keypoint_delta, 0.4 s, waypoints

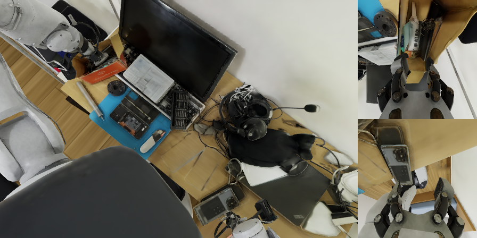R 188 918 -177, 0 100 0, 47 0 -89, 88. L -305 878 442, 23 96 18, -63 1 78, 41. Camera 1010, 0 98 21, 100 0 0

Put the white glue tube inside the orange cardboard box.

R500500500498500504502500496 L490435496502499499497500506
